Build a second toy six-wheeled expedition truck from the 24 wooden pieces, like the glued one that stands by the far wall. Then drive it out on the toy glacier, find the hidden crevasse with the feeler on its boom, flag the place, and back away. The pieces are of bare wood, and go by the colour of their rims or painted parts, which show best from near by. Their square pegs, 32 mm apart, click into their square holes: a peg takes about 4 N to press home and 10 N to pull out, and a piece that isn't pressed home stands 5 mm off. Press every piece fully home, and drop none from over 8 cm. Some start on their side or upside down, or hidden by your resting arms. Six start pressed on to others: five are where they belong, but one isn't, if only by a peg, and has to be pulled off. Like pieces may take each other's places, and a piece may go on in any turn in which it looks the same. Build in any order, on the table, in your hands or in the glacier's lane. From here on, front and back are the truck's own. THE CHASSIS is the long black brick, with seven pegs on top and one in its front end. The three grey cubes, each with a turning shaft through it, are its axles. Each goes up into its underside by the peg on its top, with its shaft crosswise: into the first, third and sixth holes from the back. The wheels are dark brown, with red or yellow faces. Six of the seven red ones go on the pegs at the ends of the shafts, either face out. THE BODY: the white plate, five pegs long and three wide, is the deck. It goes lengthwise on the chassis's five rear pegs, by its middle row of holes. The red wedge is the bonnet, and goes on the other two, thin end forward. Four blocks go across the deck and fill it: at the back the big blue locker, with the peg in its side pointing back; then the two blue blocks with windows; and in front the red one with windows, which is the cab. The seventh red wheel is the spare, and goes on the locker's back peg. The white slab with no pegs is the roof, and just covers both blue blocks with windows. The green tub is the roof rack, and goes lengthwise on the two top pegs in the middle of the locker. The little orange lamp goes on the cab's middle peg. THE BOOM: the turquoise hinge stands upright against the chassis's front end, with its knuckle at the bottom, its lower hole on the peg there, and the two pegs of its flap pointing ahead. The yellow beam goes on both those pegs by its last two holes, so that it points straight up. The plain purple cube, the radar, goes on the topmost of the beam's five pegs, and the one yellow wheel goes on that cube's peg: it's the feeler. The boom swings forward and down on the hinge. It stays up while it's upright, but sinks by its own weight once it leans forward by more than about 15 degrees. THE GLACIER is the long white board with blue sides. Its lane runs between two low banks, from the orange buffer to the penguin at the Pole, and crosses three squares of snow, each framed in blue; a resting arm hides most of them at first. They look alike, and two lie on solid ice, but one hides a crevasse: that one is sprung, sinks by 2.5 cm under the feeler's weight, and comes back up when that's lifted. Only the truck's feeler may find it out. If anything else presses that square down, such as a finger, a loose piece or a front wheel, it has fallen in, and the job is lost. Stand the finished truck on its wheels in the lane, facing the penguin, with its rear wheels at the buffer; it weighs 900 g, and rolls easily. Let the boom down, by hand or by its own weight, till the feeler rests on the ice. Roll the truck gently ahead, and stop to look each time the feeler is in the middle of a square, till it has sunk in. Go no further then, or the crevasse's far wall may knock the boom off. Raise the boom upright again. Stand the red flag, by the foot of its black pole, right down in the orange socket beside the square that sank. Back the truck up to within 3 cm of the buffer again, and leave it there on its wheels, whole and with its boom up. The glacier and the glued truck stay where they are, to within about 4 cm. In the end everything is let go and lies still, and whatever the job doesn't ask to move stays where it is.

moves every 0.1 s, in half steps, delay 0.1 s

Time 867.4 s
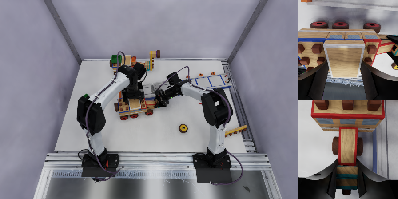C559 R498727370415551484480498598031 L472711365495599516598502520063

L499494506
L497494520510498500490
L498494524512498499490
L498494524510498500490
L498496521510498500490
L499496518510500500490
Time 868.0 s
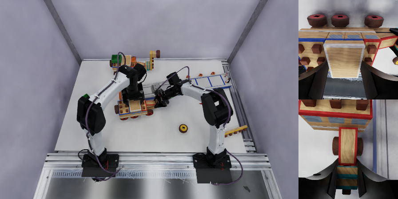C559 R498727370415551484480498598031 L472710362496599512598502519063

L501496514508500501490
L501496512507500500490
L500498507
L501498504
hold
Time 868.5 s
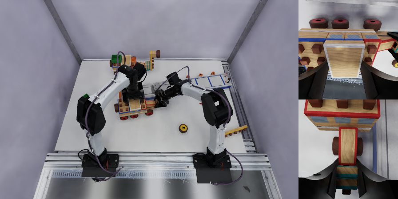C559 R498727370415551484480498598031 L472710364495599515598502519063

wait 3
L499502506
L497502510
L496504515
L496504515
L497504512
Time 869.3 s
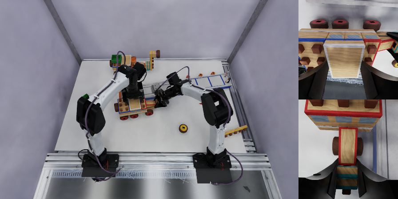C559 R498727370415551484480498598031 L472709365495599516598501519063

L497506510
L499508506
L499508506
L499508506
L498510504
L500512503
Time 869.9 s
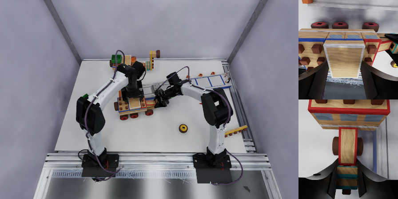C559 R498727370415551484480498598031 L472708366496598518598500519063

L502514499
L500512497
L500508497
L502502496
hold
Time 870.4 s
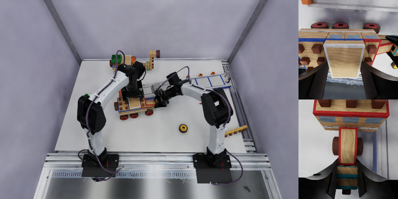C559 R498727370415551484480498598031 L472710367495599516598501519063

hold
L501504494
L500506493
L500506493
L500506493
L500506493
L500506493
L500506493
L500506493
L500506493
L500504493
L499500496
L499496498
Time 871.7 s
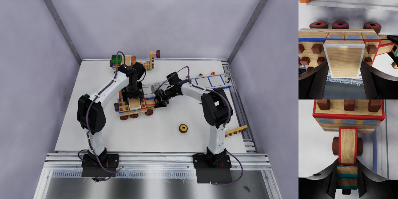C559 R498727370415551484480498598031 L472711366496599515598501519063

L497494500
L496492498
L497492500
L499494498
L499494498
L499494498
L497494500
L497496500
hold
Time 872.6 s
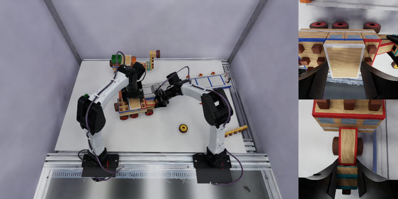C559 R498727370415551484480498598031 L472711366496599516598501519063

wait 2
L498522497494498502490
L497542492489498506490
L497542492489498506490
L499554488485500506490
L499560488483500507490
L496570485480500510490
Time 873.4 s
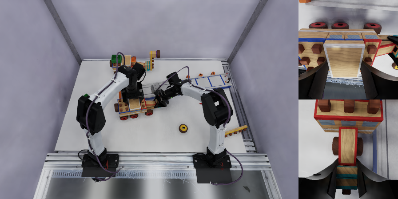C559 R498727370415551484480498598031 L471712366496599516598501520063

L497572482480500510490
L496578481477498509490
L496584481474498512490
L495590479472498513490
L496596478472498513490
L495602476471498514490
L493608478468498514490
L494610475468498514490
L494610475468498514490
L494608475468498514490
L494608475468498514490
L494608475468498514490
L495608474468498514490
L495608474468498514490
L495608474468498514490
L494608475468498514490
L495614474466498515490
L494620472465498516490
L495626469463498517490
L493630470461496519490
L492630469463496517490
L492628469463496517490
L492624469463496517490
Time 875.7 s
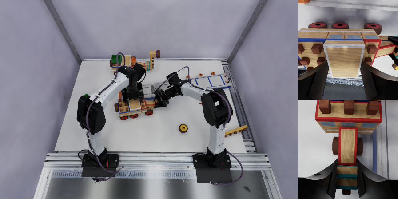C559 R498727370415551484480499598031 L472713366496599515598501519063

L493618473465496516490
L490620470463496517490
L490620470463496517490
L490620470463496517490
L492620469463496517490
L492590476472498513490
L495560484482498509490
L498530491491498504490
L502502499498500501490
R500500500500500500515
R500500500500500500515 L500504500
R500500500500500500514 L501504502
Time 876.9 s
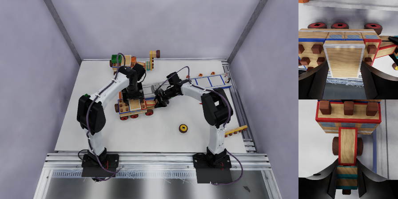C559 R498727370415550484480498598037 L472713366496599515598501519063

L501504502
R503504498 L501504502
R503504498495502496500 L501504502
R503504498 L502504503
R509500498495504496500 L502504503
R516494501495504496500 L501504502
R524484502495504496500 L501504502
R531474505 L501504502
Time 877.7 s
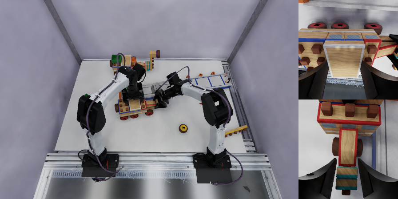C559 R498727369415550483479498598045 L472713366496599515598501519063

R547446513 L501504502
R563418521 L501504502
R573410518502504496500 L501504502500500500514
R577416503497506492500 L501504502500500500506
R584428493494514485500 L500496500498500501506
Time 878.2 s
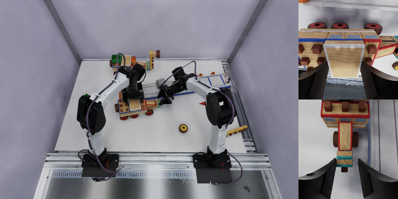C559 R506718373416551485482499598045 L472713366496599515598501520068

R591434492491522482500 L495492494494500502500
R613432498493538473500 L494484492492500503500
R630428508493550468500 L490482490491500504500
R644434506491562464500 L496476498492500503500
R648446502487570462500 L500468507496500501500
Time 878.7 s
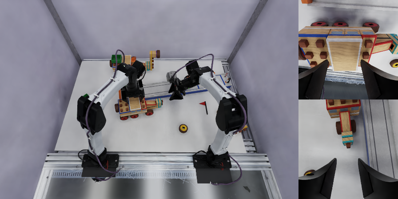C559 R523704373419558498498502600045 L472708366496599516598501520069

R648464498483576463500 L502480506
R647482493477580462500 L498496501
R644500490472584466500 L493514490491502504500
R644514486469588468500 L494518492491502504500
R642524484466590471500 L496518495492502503500
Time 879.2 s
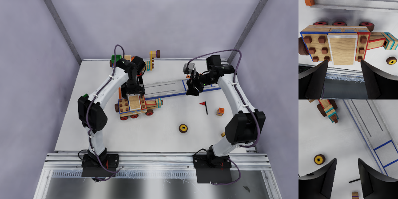C559 R547694374435571527541503591045 L473703368497598517598500520069

R643530481463592473500 L498516497
R639536482464592475500 L499514498
R637542480463592477500 L499510498
R635546480463592477500 L498506497
R633550478465592479500 L498504497
